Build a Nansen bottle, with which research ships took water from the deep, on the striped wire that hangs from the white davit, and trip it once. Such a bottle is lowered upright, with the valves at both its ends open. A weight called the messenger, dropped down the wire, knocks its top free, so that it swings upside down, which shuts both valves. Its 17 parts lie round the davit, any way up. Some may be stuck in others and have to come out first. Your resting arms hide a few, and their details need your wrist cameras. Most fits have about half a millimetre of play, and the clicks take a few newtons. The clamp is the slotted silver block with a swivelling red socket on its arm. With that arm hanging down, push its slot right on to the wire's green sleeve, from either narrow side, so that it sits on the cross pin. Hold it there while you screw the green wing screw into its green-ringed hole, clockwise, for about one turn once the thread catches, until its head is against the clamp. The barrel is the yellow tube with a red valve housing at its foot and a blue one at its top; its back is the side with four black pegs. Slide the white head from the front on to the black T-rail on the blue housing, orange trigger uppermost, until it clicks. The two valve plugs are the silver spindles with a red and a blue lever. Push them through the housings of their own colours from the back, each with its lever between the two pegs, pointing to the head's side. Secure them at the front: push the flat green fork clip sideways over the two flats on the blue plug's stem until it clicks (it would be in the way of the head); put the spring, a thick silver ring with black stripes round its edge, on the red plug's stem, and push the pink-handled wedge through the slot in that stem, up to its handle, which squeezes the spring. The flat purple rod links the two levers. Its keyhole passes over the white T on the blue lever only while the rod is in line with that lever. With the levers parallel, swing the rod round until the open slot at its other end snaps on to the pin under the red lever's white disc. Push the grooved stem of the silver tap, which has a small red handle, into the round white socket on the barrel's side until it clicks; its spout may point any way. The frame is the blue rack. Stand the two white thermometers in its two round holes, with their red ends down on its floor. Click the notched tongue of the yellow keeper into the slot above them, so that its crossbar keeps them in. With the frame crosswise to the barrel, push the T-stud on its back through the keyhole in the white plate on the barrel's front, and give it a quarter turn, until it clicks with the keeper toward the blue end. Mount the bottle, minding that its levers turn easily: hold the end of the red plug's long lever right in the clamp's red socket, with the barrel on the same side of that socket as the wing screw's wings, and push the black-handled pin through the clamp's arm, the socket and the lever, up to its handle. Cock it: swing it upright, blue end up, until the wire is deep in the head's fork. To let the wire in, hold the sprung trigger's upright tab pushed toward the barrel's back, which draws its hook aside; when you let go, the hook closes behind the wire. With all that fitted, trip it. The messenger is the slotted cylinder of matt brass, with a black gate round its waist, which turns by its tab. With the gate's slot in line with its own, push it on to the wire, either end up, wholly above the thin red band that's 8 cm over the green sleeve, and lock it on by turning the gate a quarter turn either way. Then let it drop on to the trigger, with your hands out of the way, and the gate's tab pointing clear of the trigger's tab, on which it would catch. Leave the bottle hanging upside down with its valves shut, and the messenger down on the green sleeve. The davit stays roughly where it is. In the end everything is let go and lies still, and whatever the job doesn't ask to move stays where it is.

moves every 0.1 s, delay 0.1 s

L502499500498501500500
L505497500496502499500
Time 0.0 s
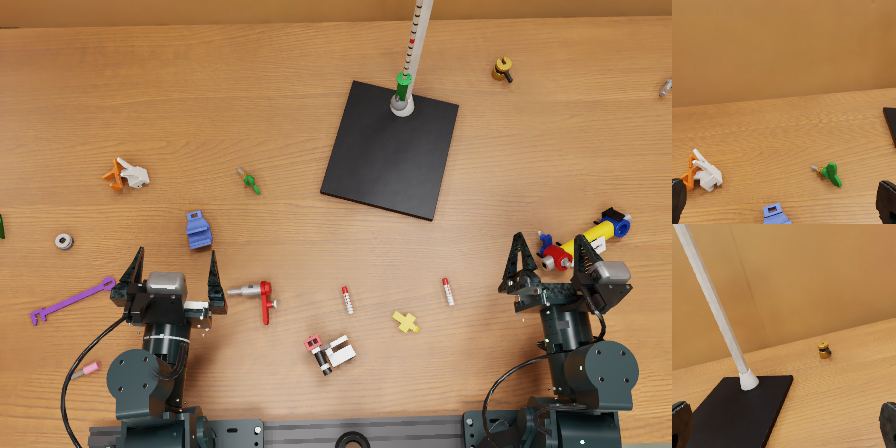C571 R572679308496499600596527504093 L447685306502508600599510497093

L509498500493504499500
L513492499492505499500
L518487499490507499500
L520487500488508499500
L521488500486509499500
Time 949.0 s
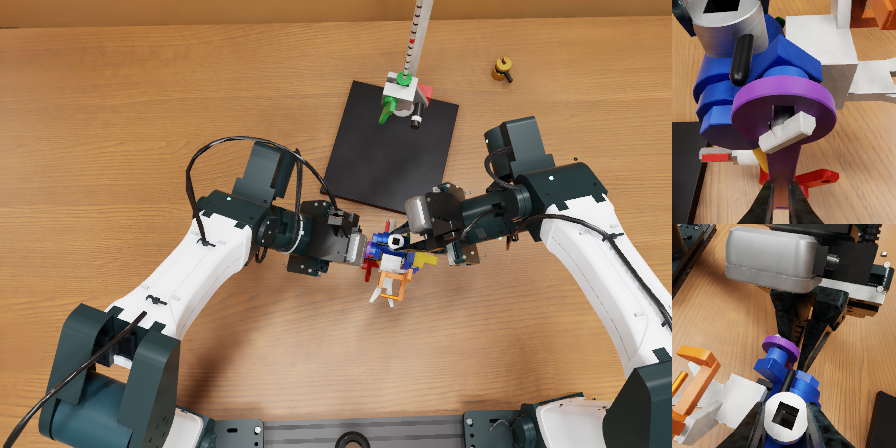C571 R521682307415552491483489598022 L511699309581558493478519404009

L501503497496499501492
L501503497497499500492
L500503497497499500492
L500503497496499500492
L501503497497499500492
L501503497497499500492
L500503497496499500492
L500503497496499501492
L501503497497499501492
L501503497496499501492
L501503497496499501492
L501503497497499501492
L501503497497499500492
L501503497496499500492
L501503497496499501492
L501503497496499501492
L501503497497499500492
L501503497497499500492
L501503497496499501492
L501503497496499501492
L501503497497499501492
L501503497497499501492
L501503497497499501492
L501503497497499501492
L501503497497499501492
L501503497497499501492
L501503497497499501492
L501503497496499501492
L501503497496499501492
L501503497497499501492
L501503497497499501492
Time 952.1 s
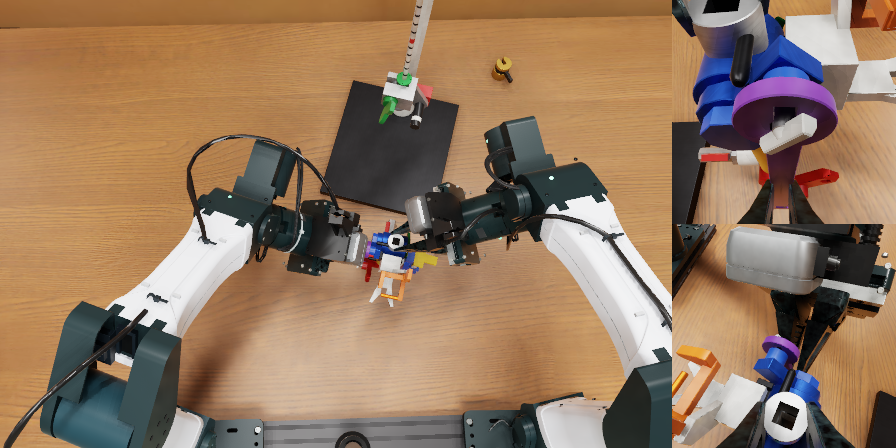C571 R521682307415552491483489598022 L512699309581559492477518404009

L501503497497499501492
L501503497496499501492
L501503497497499501492
L501503497497499501492
L501503497497499500492
L501503497497499500492
L501503497496499501492
L501503497496499501492
L501502497497499501492
L501502497497499500492
L501502497497499500492
L501503497497499501492
L501503497497499501492
L501502497497499500492
L501502497497499500492
L501502497497499501492
L501502497497499501492
L501503497497499501492
L501503497497499501492
L501503497497499501492
L501503497497499501492
L501503497497499501492
L501503497496499501492
L501503497497499501492
L501503497497499501492
L501503497497499501492
L501503497497499501492
L501503497497499501492
L500503497496499501492
L500503497496499501492
L501503497497499501492
L501503497497498500492
L500503497497498501492
L500503496496498501492
L500503497496499501492
L500503497497499501492
L501503497497498500492
L501503497497499501492
L500503496496499501492
L501502497497499501492
L501503497497499501492
L501503497497499501492
L501503497497499501492
L501503497497499501492
L500503497496499501492
L501503497497499500492
L501503497497499500492
L501503496497499501492
L501503497497499501492
L501502497497499501492
L501503497497499501492
L501502497497499501492
L501502497497499501492
L501502497497499500492
L501502497497499500492
L501502497497499501492
L501502497497499501492
L501502497497499500492
L501503497497499501492
L501503496497499501492
L501503496497499501492
L501503496497499501492
L501503496497499501492
L501503496497499501492
L501503496497499501492
L501503496497499501492
L501503497497499501492
L501503496497499501492
L501503496497499501492
L501503496497499501492
L501503496496499501492
L501503496497499501492
L501502496497499500492
L501503496497499501492
L501503496496499501492
L501503496497499501492
L501503496497499500492
L501503496497499501492
L501503496496499501492
L501503496497499501492
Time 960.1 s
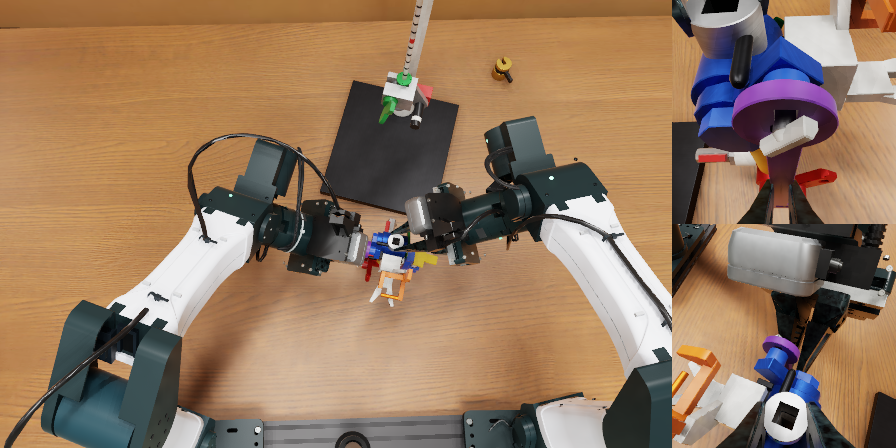C571 R521682307415551491482487598022 L512700309580559492477517404009

L501503497497499500492
L501502497
L501502497
L501502497
L501502497
L501502497
L501502497
L500502496496499501492
L500503495493499501492
L500502494491499502492
L499503494490499502492
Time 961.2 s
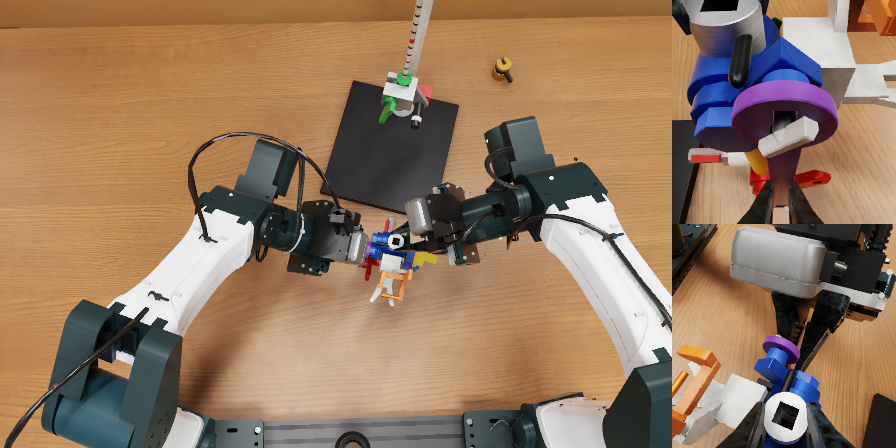C571 R521681307415551491482487598022 L511700308580560490477515404009

L500503495491498501492
L500503496492498501492
L500503496493497501492
L500503496493497500492
L500504495493497501492
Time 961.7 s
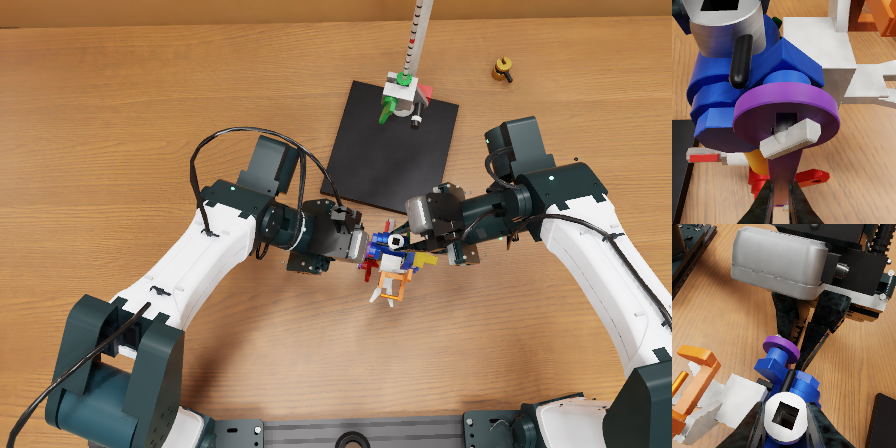C571 R521681307414551491483488598022 L511699308579560488476513404009

L500504495492497501492
L500504495493497501492
L500503495493497501492
L500503496494497500492
L500503497496498500492
L500504496496498500492
L500503496496498500492
L500504496496498500492
L500504496496498500492
L500503496496497500492
L500504496496498500492
L500504496496498500492
L500504496496498500492
L500504496496498500492
L500503497497498500492
L500503496497498500492
L500504496497498500492
L500504496497498500492
L500504496496498500492
L500504496496498500492
L500503496496498500492
L500503496496498500492
L500503496497498500492
L500503496496498500492
L500504496496498500492
L500504496496498500492
L500503496496498500492
L500503496496498500492
L500504496496498500492
L500503496496498500492
L500503496496498500492
L500503496496498500492
L500503496496498500492
L500503496496498500492
L500503496496498500492
L500503496496498500492
L500503496496498500492
L500503496496498500492
L500503496496498500492
L500504496496498500492
L500504496496498500492
L500503496496498500492
L500503496496498500492
L500504496496498500492
L500503496496498500492
L500503496496498500492
L500503496496498500492
L500503496496498500492
L500503496496498500492
L500503496496498500492
L500503496496498500492
L500503496496498500492
L500503496496498500492
L500504496496498500492
L500503496496498500492
L500503496496498500492
L500503496496498500492
L500504496496498500492
L500503496496498500492
L500503496496498500492
L500503496496498500492
L500503496496498500492
L500503496496498500492
L500503496496498500492
L500503496496498500492
L500503496496498500492
L500503496496498500492
L500503496496498500492
L500503496496498500492
L500503496496498500492
L500503496496498500492
L500504496496498500492
L500503496496498500492
L500503496496498500492
L500503496496498500492
L500503496496498500492
L500503496496498500492
L500503496496498500492
L500503496496498500492
L500503496496498500492
L500503496496498500492
L500503496496498500492
L500504496496498500492
L500503496496498500492
L500503496496498500492
L500503496496498500492
L500503496496498500492
L500503496496498500492
L500503496496498500492
L500503496496498500492
L500503496496498500492
L500503496496498500492
L500503496496498500492
L500503496496498500492
L500503496496498500492
L500503496496498500492
L500504496496498500492
L500503496496498500492
L500503496496498500492
L500503496496498500492
L500503496496498500492
L500503496496498500492
L500503496496498500492
L499504495495498500492
L499504494493497500492
L498504492492497501492
L497504491491497501492
L498504492491497501492
L498503493493498500492
L498503494494498500492
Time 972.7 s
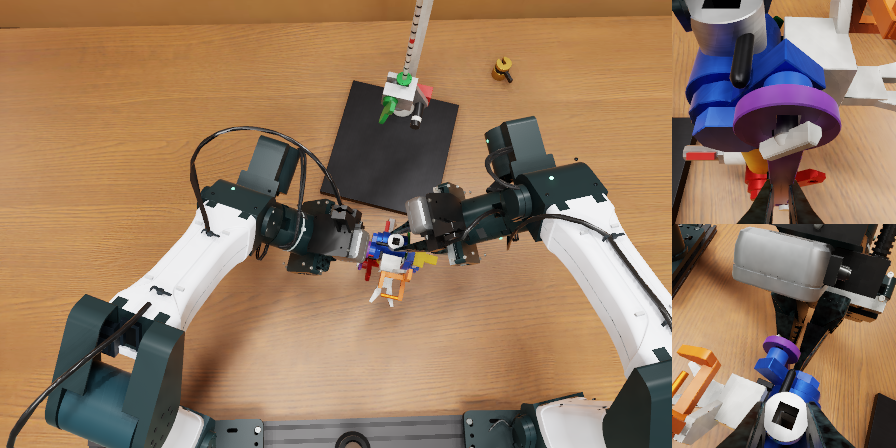C571 R521681307414551491483488598022 L511700308579560488477510403009

L498503494494498500492
L498503494494498500492
L498503494494498500492
L498503494494498500492
L498503494494498500492
L498503493493498500492
L497504491492498500492
L497504490492498501492
L497503490492498500492
L498503492494499500492
L498503493495499500492
L498503493495499500492
L498503493495499500492
L498503493495499500492
L498503493495499500492
L498503493495499500492
L498503493495499500492
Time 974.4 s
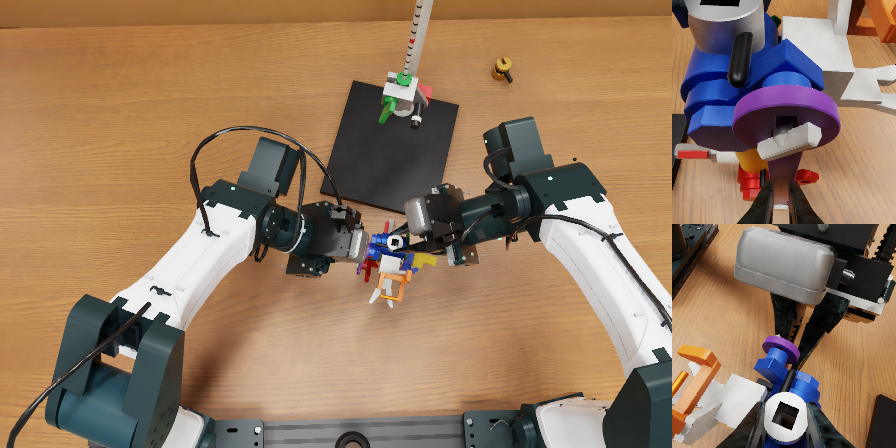C571 R520681307415551491482488598022 L511700307578560486478507403009

L498503494496499500492
L498503494496499500492
L498503494497499500492
L498503494497499500492
L499503494497499500492
L498503494497499500492
L498503494497499500492
L498503494497499500492
L498503494497499500492
L499503494497499500492
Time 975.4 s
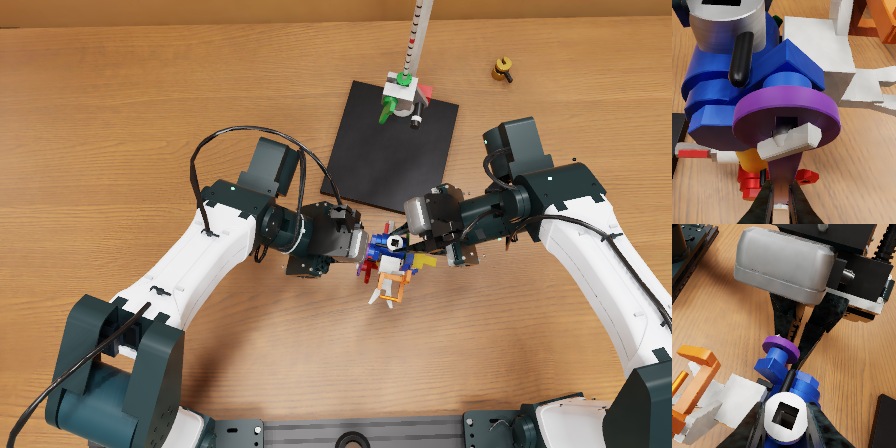C571 R520681307415551490482489598022 L511700306579560486478505402009

L499503495
R501500502 L499502496
R501500502 L499502496
R501500502 L499502496
R501500502 L499502496
R501500502 L499502496
R501500502 L499502497
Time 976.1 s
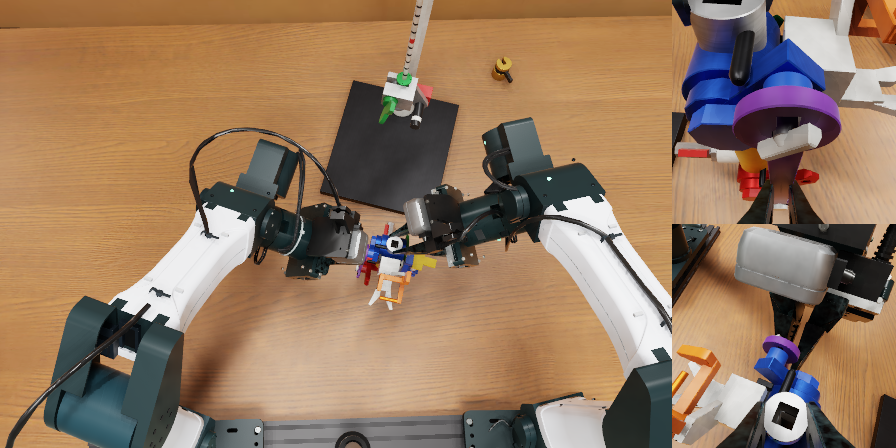C571 R520682306415551490482489598022 L511700306579560486479504402009

R501500502 L499502497
R501500503 L499502498
R501500503 L499502498
R501499502 L503497505502500500492
R501499502 L507492511506500500492
R501500503 L506493510505500500524
R501500503 L505494508504500500524
R502500501 L504495506504501500516
R502501498496502498490 L503495507506503500500
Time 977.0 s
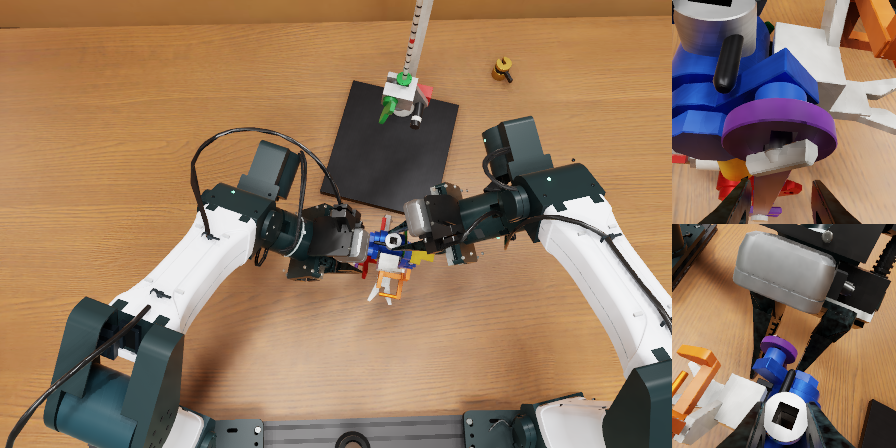C571 R520681307414550491480483596022 L511700305579560486482500402031

R503501498495503498490 L502496506507504499500
R503501498495503498490 L503496507508504499500
R503502498495503498490 L503496507508504499500
R503502498495503498490 L502496506508504499500
R503501498495503498490 L502497506508504499500
R503501498495503498490 L502497506507504499500
R503501498495503498490 L502497505507504499500
R503501498495504498490 L502498505507504499500
R503502498495504498490 L498498505506503499500
R503502498495503498490 L495498505505503499500
R503502498495503498490 L493499505505503498500
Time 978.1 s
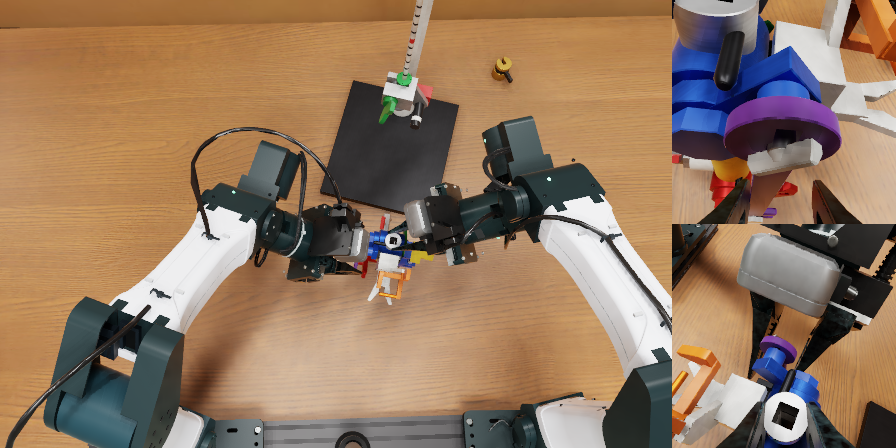C571 R520681307414550491480482596022 L511700305578560485483497402031

R503502498495503497490 L492499506505504498500
R507496505497505497490 L489499508506504498500
R510490511499507496490 L486501510507504499500
R520487517497511495490 L484499514511504500500
R529485522495515494490 L484496516513505501500
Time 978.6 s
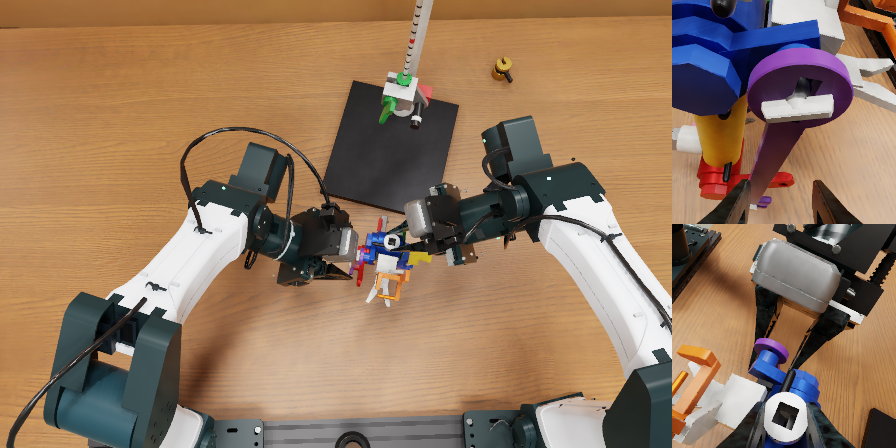C571 R520678308413548492481483597022 L506701303579559481484490402032

R537486523493520493490 L487497514518506502500
R540488521491522493490 L489499514522507503500
R539491522490524494490 L495500513525509505500
R537493525490525495490 L499501512528510507500
R531503521486526496490 L504501514531510509500
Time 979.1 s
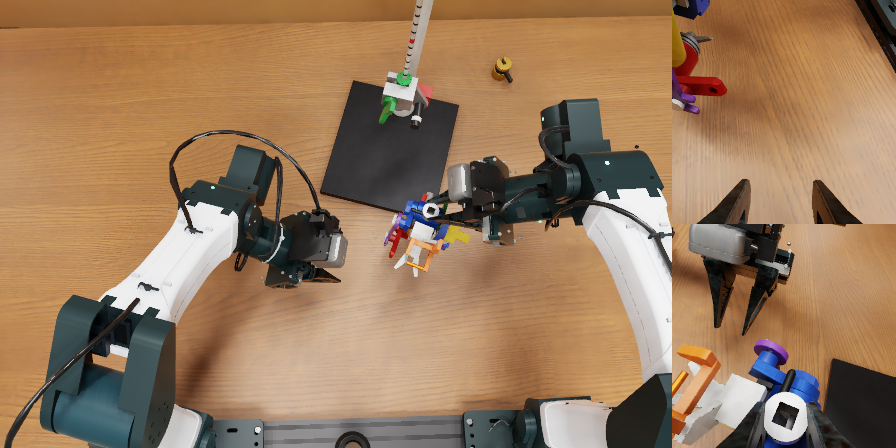C571 R534674317415552510505487599022 L503702303576563484481499402032

R527512518483528497490 L506501513532509511500
R524513516482529499490 L506500516533508511500
R523515514479530501490 L505498518533506511500
R524513515480530503490 L506496520533505511500
R524511516481531505490 L506493520533503511500
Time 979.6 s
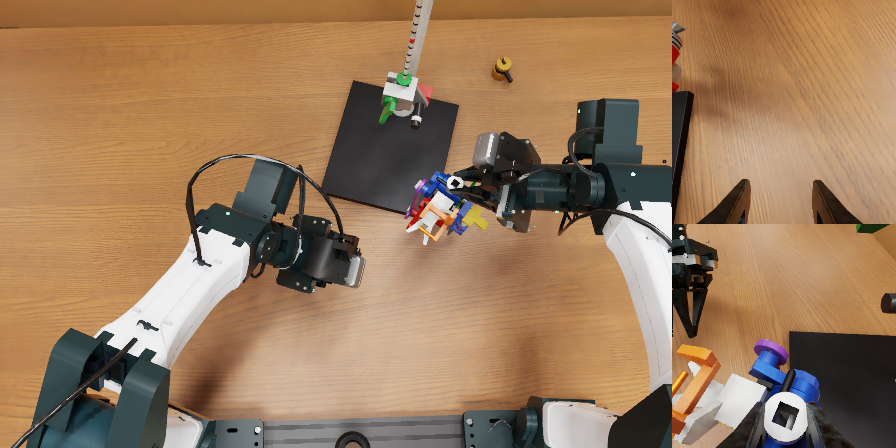C571 R541674327420552531533493594022 L508704305569573500471527408032

R525509516482531506490 L507488521533501509500
R525508515482531508490 L506485522533500508500
R526507515482531510490 L507481523533498507500
R526506515483531511490 L507479524533497506500
R527504515483531512490 L507476527533495505500
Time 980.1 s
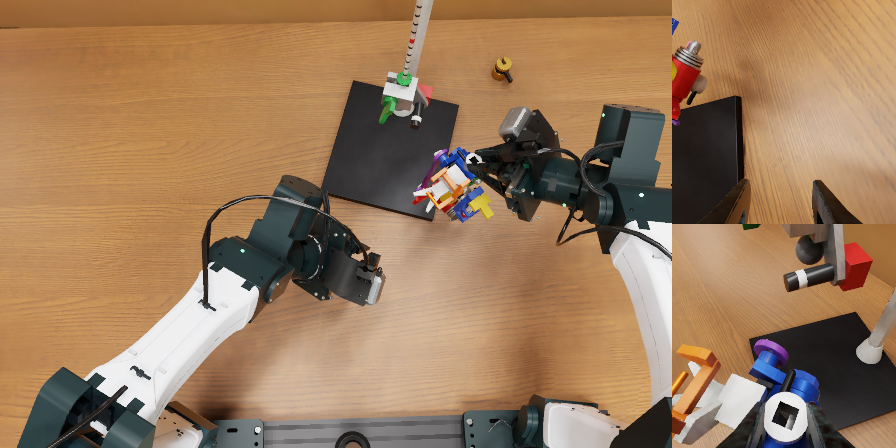C571 R548673335427546550559504581022 L513700309565572524469555423032

R528503514484531513490 L507475530533494504500
R529502513485531515490 L507479534532493504491
R529501513486531516490 L507484537530493504491
R529500512487530518490 L506483539530492503500
R530499512487529519490 L505483539529491503500
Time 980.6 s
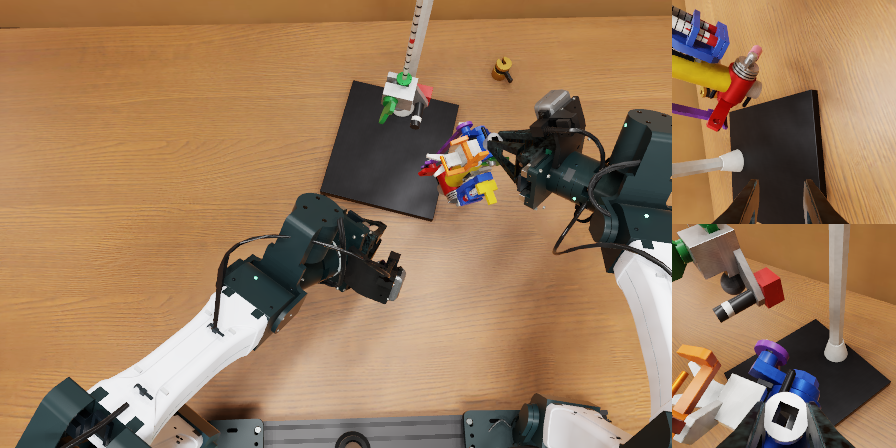C571 R555669340436537567576519562022 L519694318565556551477579444023

R527501511488528520490 L503480537529490503500
R524503511489528520490 L502476535529488502500
R518508510489527521490 L499475532528487501500
R513512510489526522490 L497474529527486501500
R510518509490526523490 L494474526526485500500
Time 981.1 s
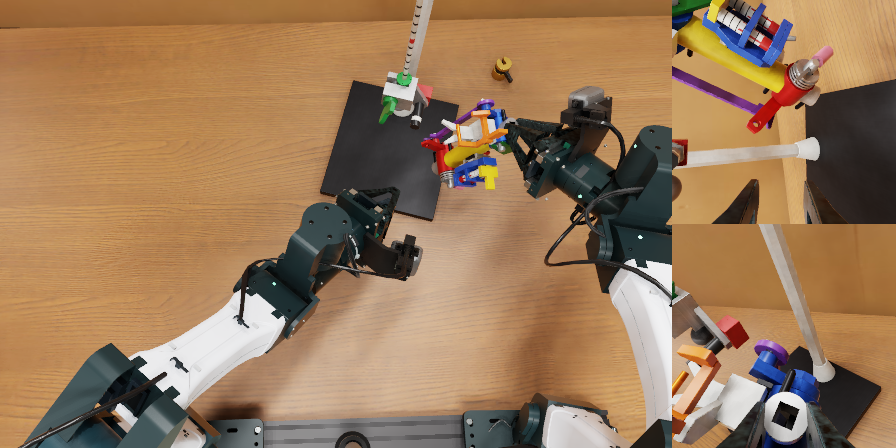C571 R560667344445525579582536545022 L523686329563531572489594469023

R506521507490525523490 L493473523525484499500
R507520506489522520490 L493475521520486500500
R511516506490520517490 L494477520516487502500
R514511507492519513490 L496476519514489502500
R514510507493517511490 L498473517513490501500
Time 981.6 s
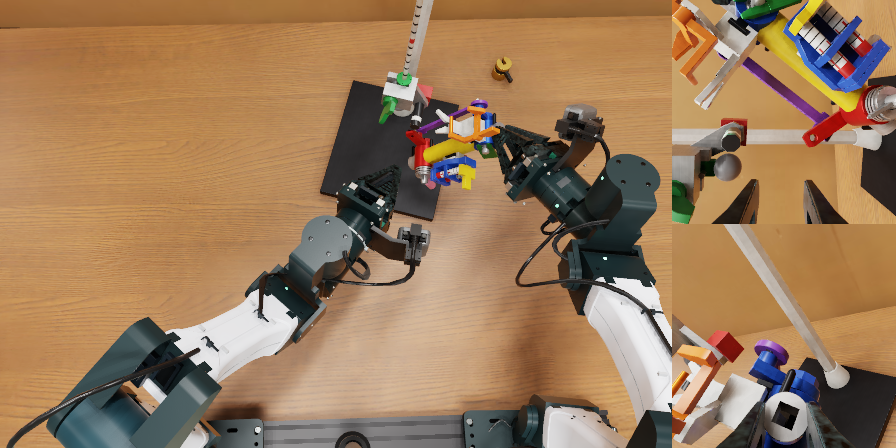C571 R557672344451519585578552534022 L523680333556513582498599486023

R513511506494515509490 L499471517513491500500
R513509506495514508490 L500469516513492500500
R513508505495514508490 L499472517513492500500
R513507505496515509490 L498476517512492501500
R513505505496514508490 L498481518510492502500
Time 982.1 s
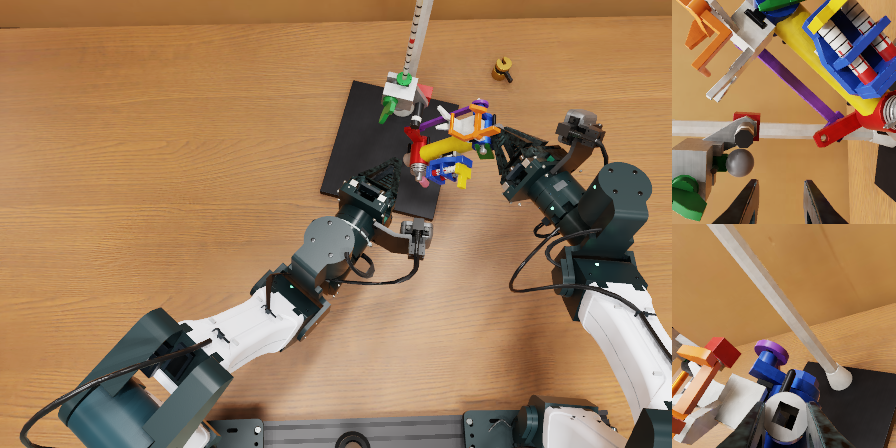C571 R557673344453517587577556531022 L523679335553508584501599490023

R514503505496513507490 L497482518509492502500
R515503505496513506490 L496479517510493502500
R515503505496512505490 L496476515510493502500
R514503505497512505490 L497475514510494501500
R514503505497512505490 L497475514510494501500
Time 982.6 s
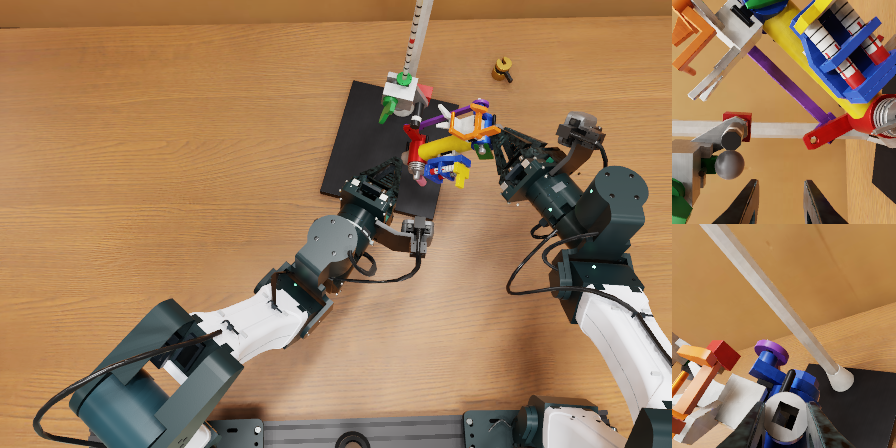C571 R557673344454516587576558529022 L523681336553509584500599489023

R514503505497512505490 L497475514510494501500
R514503505497512505490 L497476514510494502500
R514502505497511505490 L497476514510494502500
R514503505497511505490 L496481511508494502500
R513503505496511505490 L495485509507494502500
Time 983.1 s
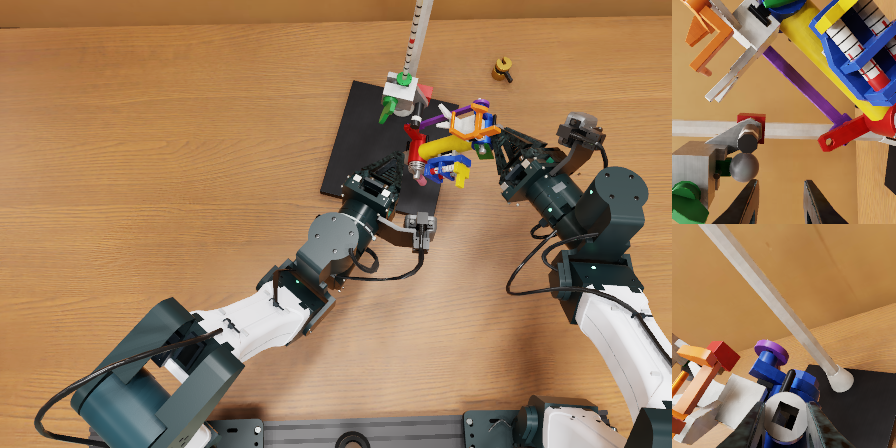C571 R557673344454516588576558529022 L523678337552506585500600493023

R513503504496511504490 L496485509506495502500
R513503505496511504490 L496486509506495502500
R514502505497511504490 L497486509506495502500
R514501505497511504490 L497486509506495502500
R513501505497511504490 L497486508506496502500
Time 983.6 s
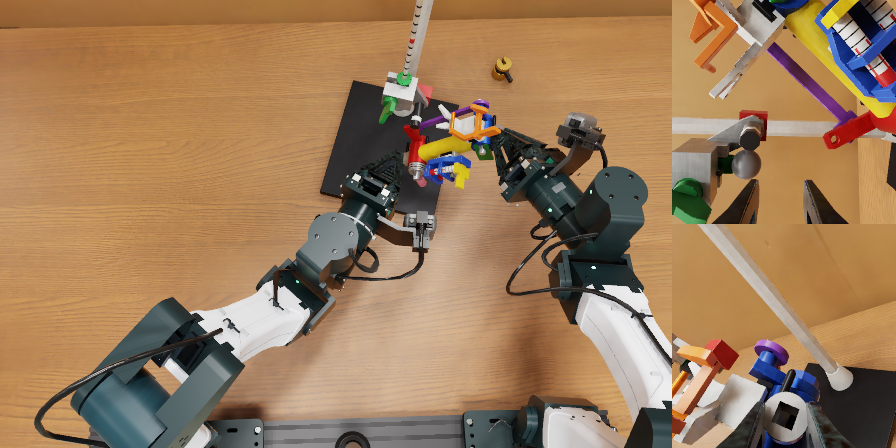C571 R557673344454517587576558529022 L523678338551506586501600493023

R513501505497511504490 L497487508506496502500
R514501505497511504490 L497487508506496502500
R514501505497511504490 L497487508506496502500
R513501505497511504490 L497487508506496502500
R513501505497511504490 L497487508506496502500
R513501505497511504490 L497489507505496502500
R513501505497511504490 L497493505503497501500
R514501505497511504490 L497497503
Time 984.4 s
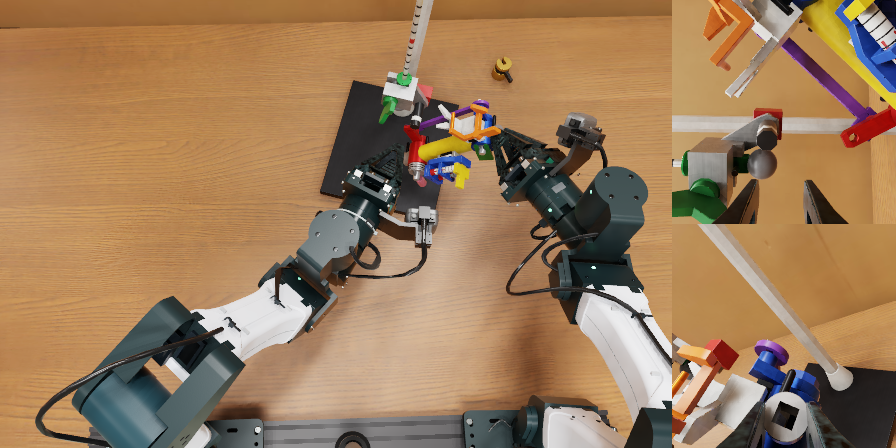C571 R557673344455517588576559528022 L523675339549503587499600498023

R512501504498511504490 L498498502
R511501504498509503490 L498498502
R510502503498508502490 L498498502
R509501503499507502490 L498498502
R509501503499507502490 L498498502
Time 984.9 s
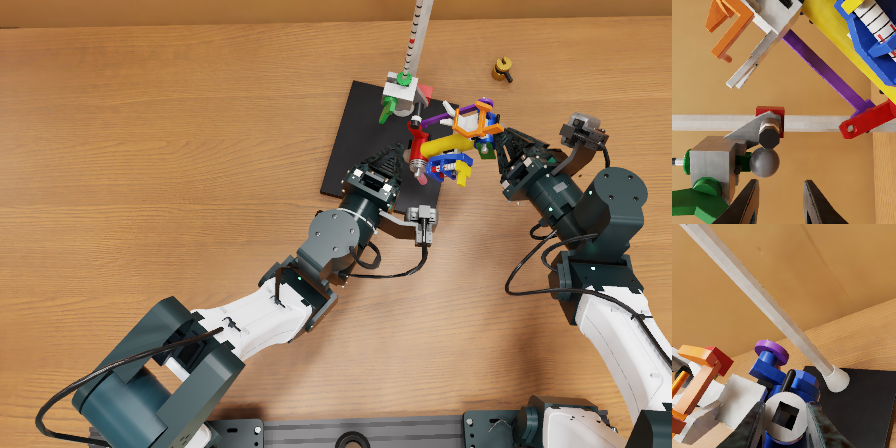C571 R558673344457517589576560525022 L523675339549502587499600498023

R509501503499507502490 L499499504500499501500
R509501503499507502490 L501500505
R509501503499507502490 L503499509
R509501503499507501490 L504501511500500502500
R509501503499507501490 L503501510
R509501503499507501490 L504501508
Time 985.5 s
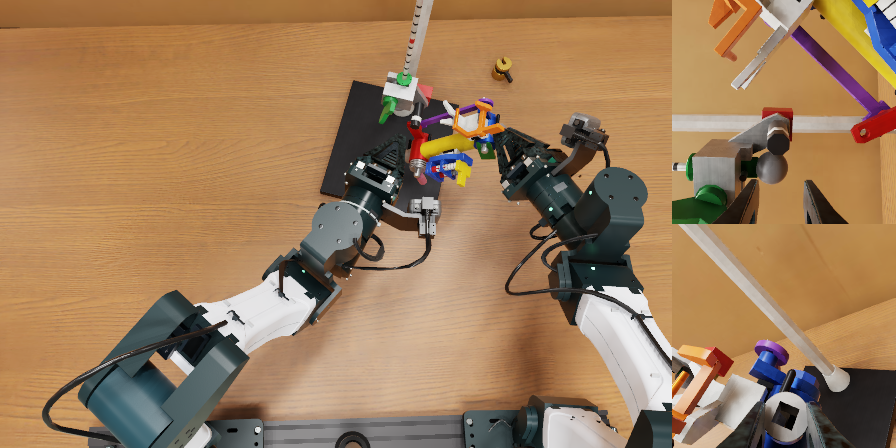C571 R558673344457517589576561525022 L523673343548501588499600499023

R508501503499507501490 L504501506
R508501503499506501490 L505500507500502502500
R508501502499506501490 L504500506
R507501502499505501490 L505501506
R507502502499505501490 L506501504499503501500
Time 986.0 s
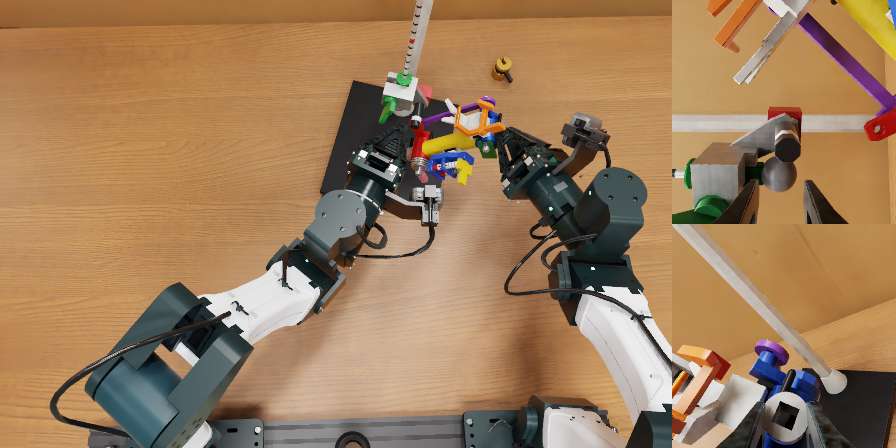C571 R559673344459517590576561523022 L524672346547501588498600500023

R506502502499505502490 L506502502499503501500
R506502502499505502490 L504503500499503501500
R506502502499504501490 L504504499499503501500
R506501502499504501490 L504504499499503501500
R506501502499504501490 L504504499499503502500
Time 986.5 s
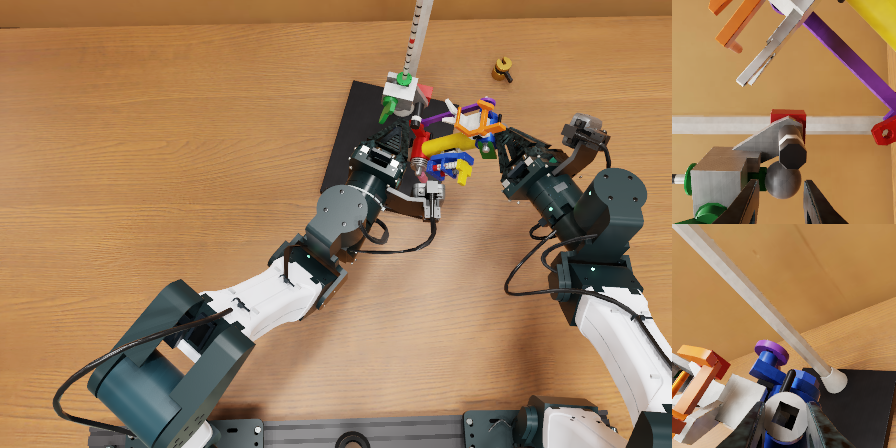C571 R559673344459517590576561523022 L525672347547500588498600501023

R507501502500505501490 L503503499
R507501502500505501490 L503503499
R507501502499505501490 L503503499
R506501503499504501490 L504503499
R506500503500504501490 L504503499
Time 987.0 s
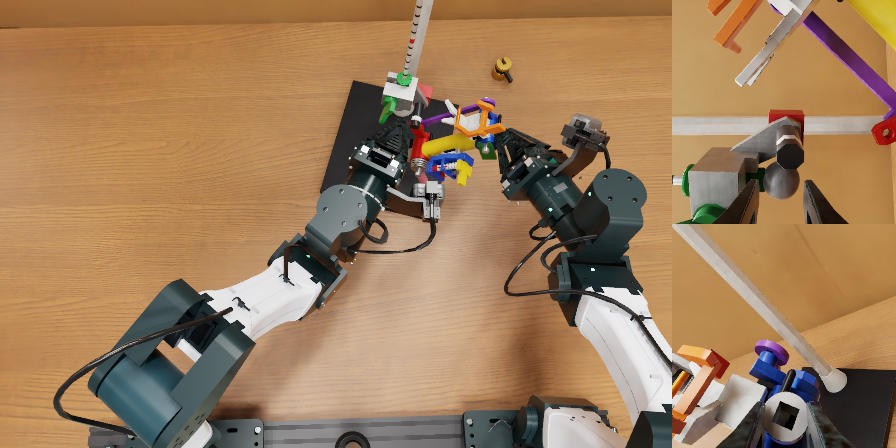C571 R559674344459517590576561523022 L525672347547500588498600501023

R506500503500504501490 L504503499
R507500503500505501490 L503503499
R507500503500505501490 L503503499
R507500503500505501490 L503502499
R506500503500504501490 L503502499
R506500503500504501490 L502502499
R505501502499504501490 L502502499
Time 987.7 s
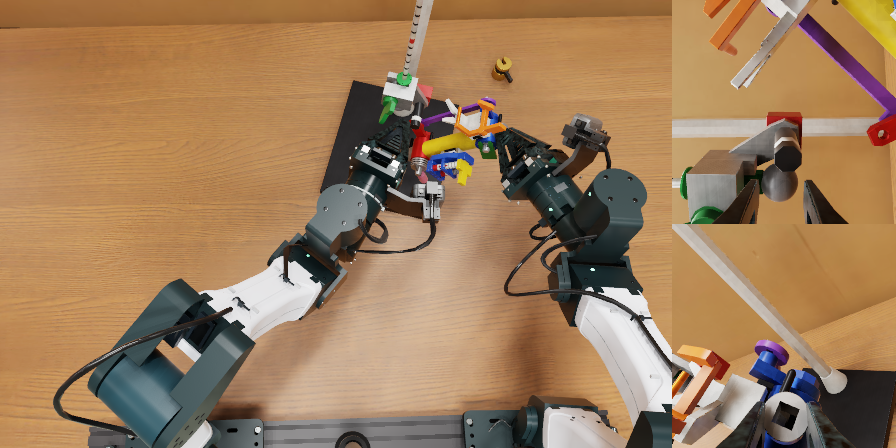C571 R559673344460517590576561523022 L525672347548501588497600500023

R505501502499504501490 L502502499
R505501502499503501490 L502502499
R504501502 L502502499
R504501501 L502501499
R504501502499503500490
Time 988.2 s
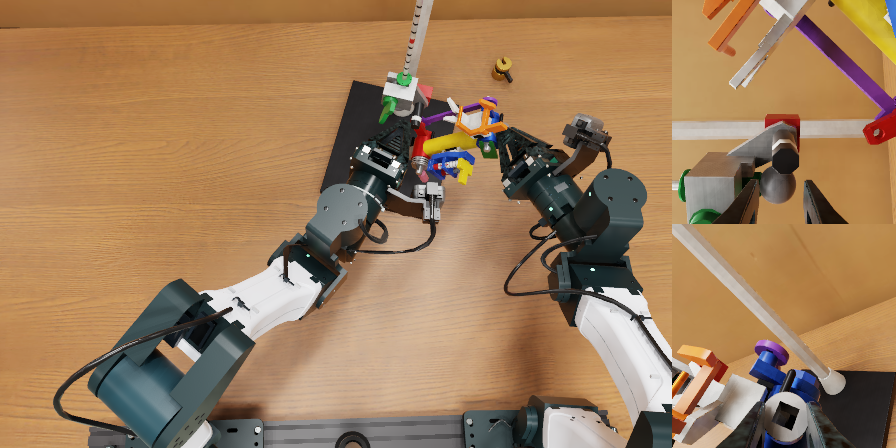C571 R559673344460517590576561522022 L525673346549502587497600500023

R505501502500503500490
R505501502500503500490
R504501501
R504501502 L502498500
R504501502 L505497500501500499500
R504501501 L508498501
R504501501 L510500501501501499500
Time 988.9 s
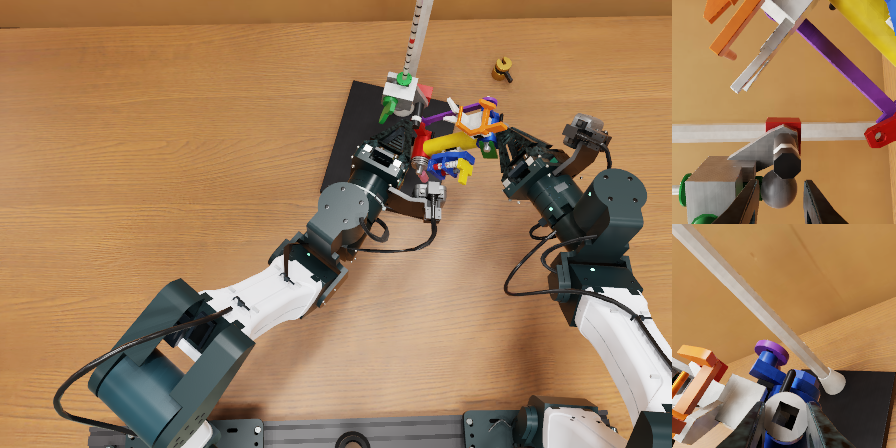C571 R559673344460517590576561522022 L526672347549502587497600500023

R504501501 L509500501
R504501501 L507499502
R504501501 L506499504
R504500501 L505499504501500500500
R503500501 L505499503
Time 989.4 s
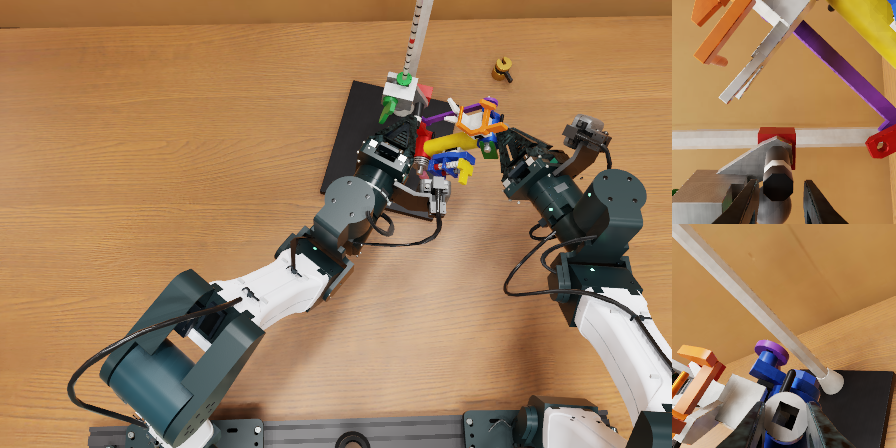C571 R560674344461517591576561521022 L528674349549502587496600500023

R502499501 L504498503
L503500501
L502501500
L502501500
hold
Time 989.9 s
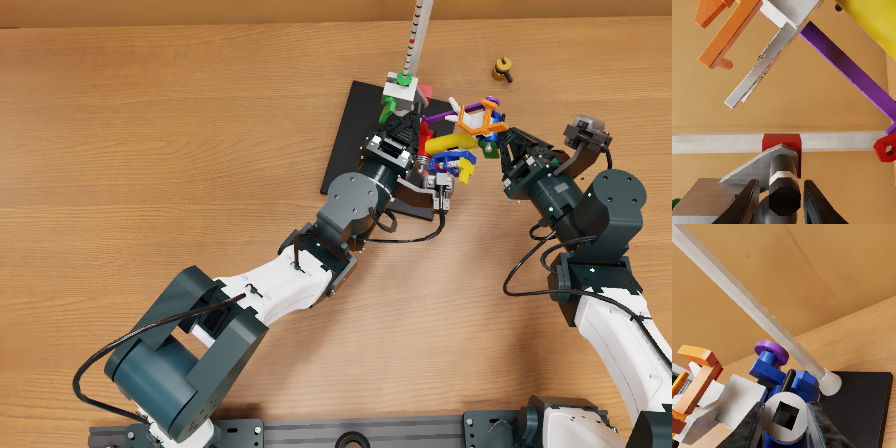C571 R560674344462517591576561520022 L529673350549501587497600501023

L501502500
L501502499
L501502499
L501502499
L501502499
L501502499
L501502499
L501502499
L501502499
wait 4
L500501499500500500477
L500501500500500500477
L500501500500500500489
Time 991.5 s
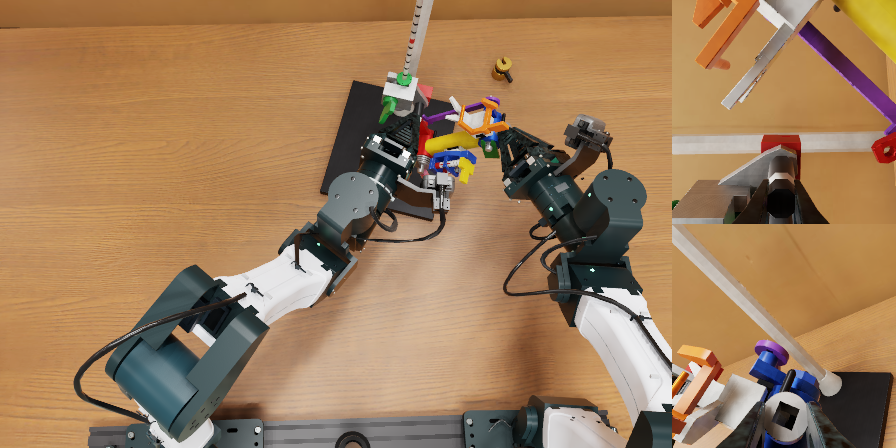C571 R560674344462517591576562520022 L529673350549501587497600501012

L500501500500500500489
L500501499500500500489
L500501499
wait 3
L500501497
L500501494
L499501492
L499501492
L499501493
L500501493
L500501493
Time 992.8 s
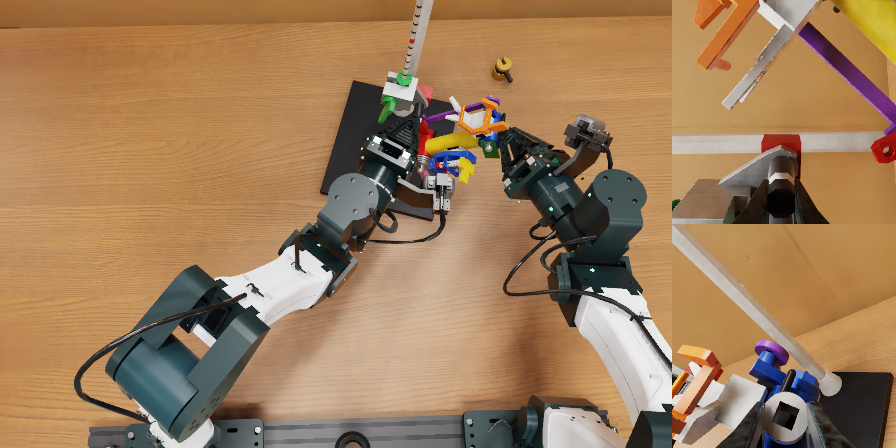C571 R560674344462517591576562520022 L529673350549501587497600501012

L500501493
L500501493
L500501493
L499501494
L500501494
L500501494
L500498493500501500490
L501495491501502499490
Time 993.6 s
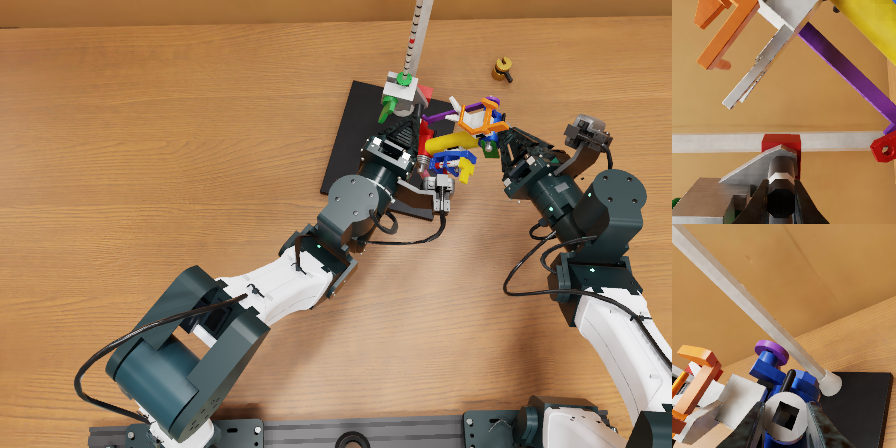C571 R560674344462517591576562520022 L529673349549500587497600501012

L501495492
L501496494
L501496495
L501496495
L501495495
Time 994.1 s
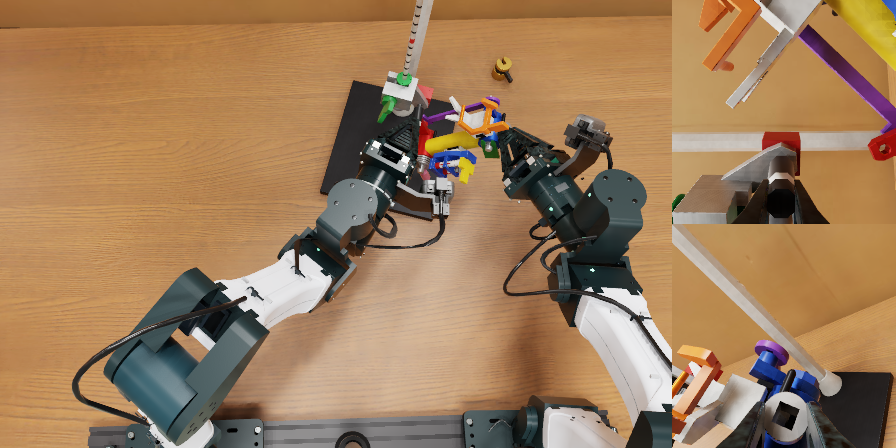C571 R560674344462517591576562520022 L528673348549500587497600502012

L501496495
L501496497
L501496497
L501496497
L501496497
L501496497
L501496497
L501496498
L502496499
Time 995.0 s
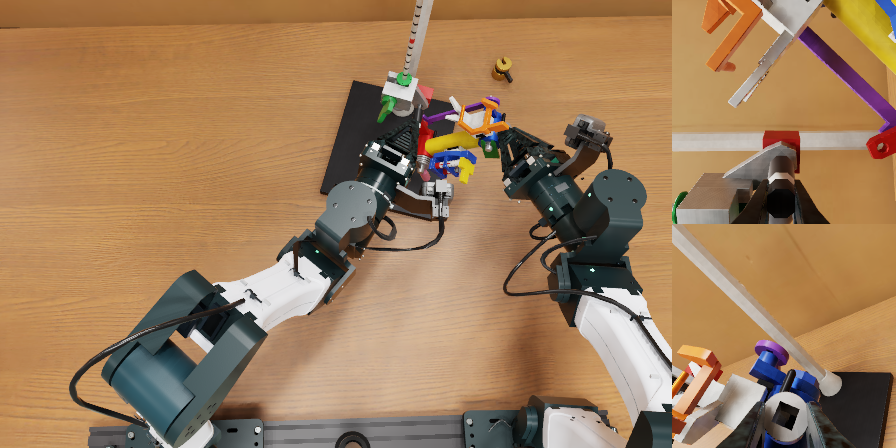C571 R560674344462517591576562520022 L528673348549500587497600501012

L502496499
L501496499
L501496499
L501497499
L501497500
L501497500
L501497500
L501497500
L501497500
L501497500
L501497500
L500497498
L499497495
L497498493
L497498492
L498498495
L499498497
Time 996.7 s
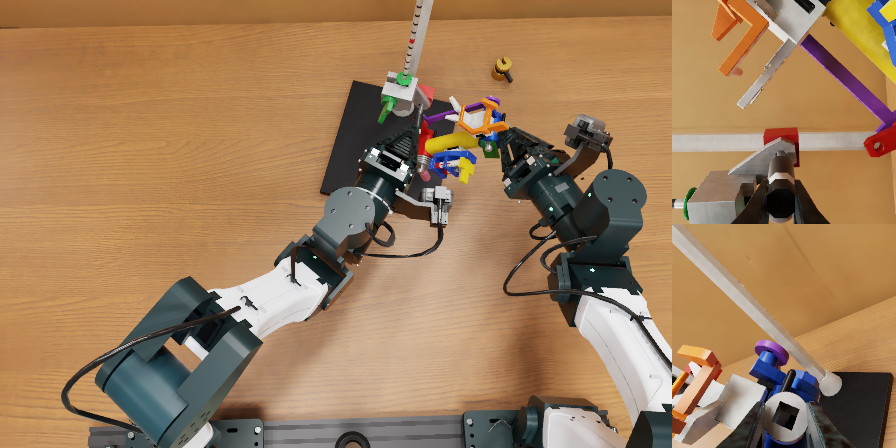C571 R560674344462517591576562520022 L528672345550500586497600501012

L499498499
L499498499
L499498499
L499498499
L499498499
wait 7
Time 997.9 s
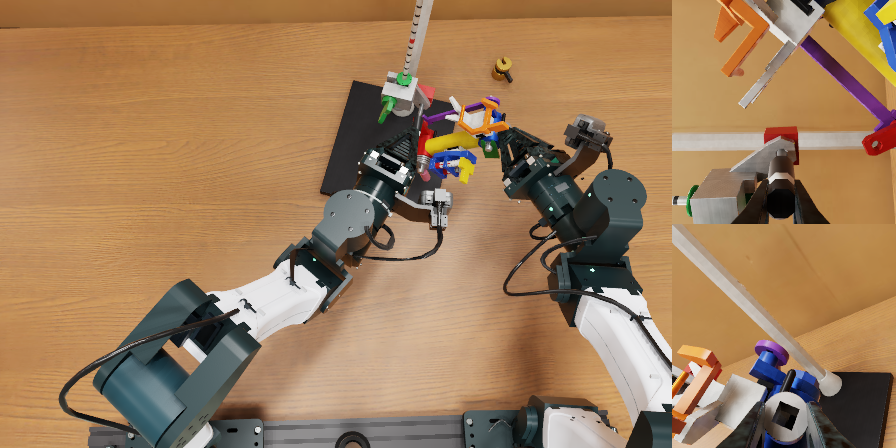C571 R560674344462517591576562520022 L528672345550500586497600502012

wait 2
R503501500500501503490
R506503499501502505490
R507507496501503510490
R509518493499504514490
R508527491495504517490
R508529492494504518490
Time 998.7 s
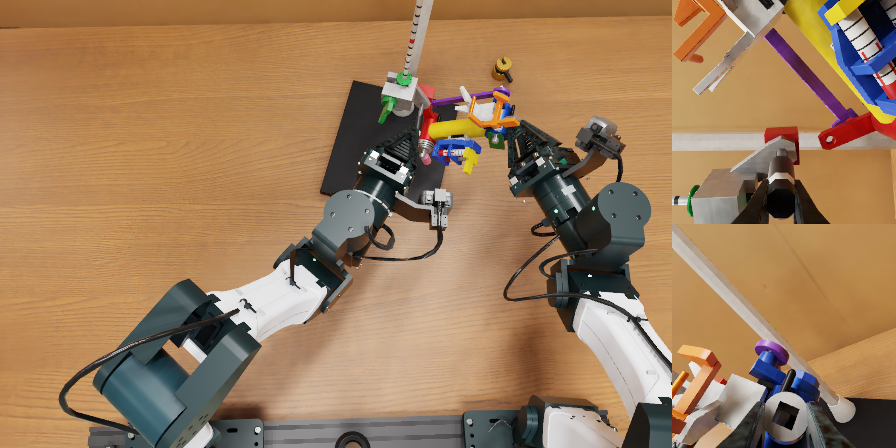C571 R562670344464503593571566525022 L528672345550500586497600502012

R507526493494503516490
R507524494495503516490
R507524495495502517490
R506523496495501517490
R505523496494501517490
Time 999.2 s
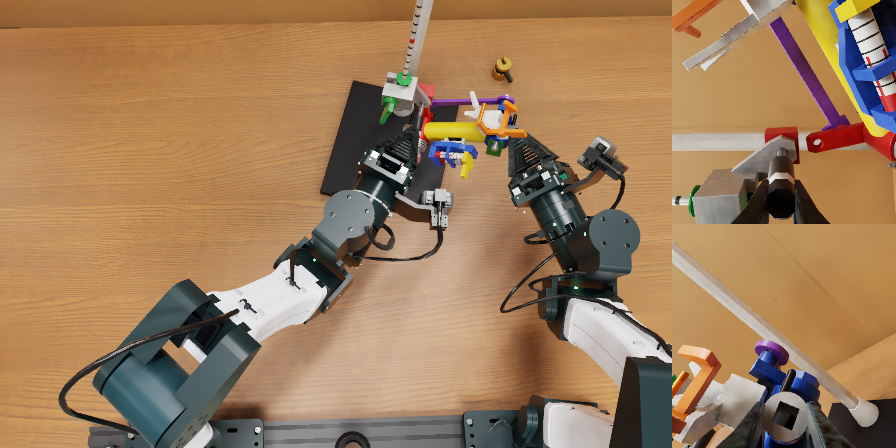C571 R563673342465492593558576528022 L528672344550500586497600502012

R503521496494500513490
R502519496493500510490
R502517497493501507490
R502515496494501505490
R502515497495501504490
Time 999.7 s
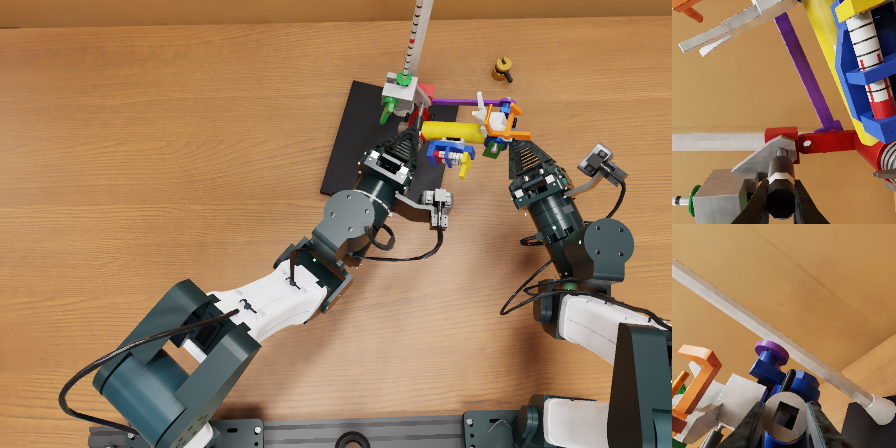C571 R563674342465489593550582528022 L528672344550500586497600502012

R502515497495501503490
R502516497494501503490
R502516497494501502490
R502515497494501502490
R502515497494501502490
R502515497495501502490
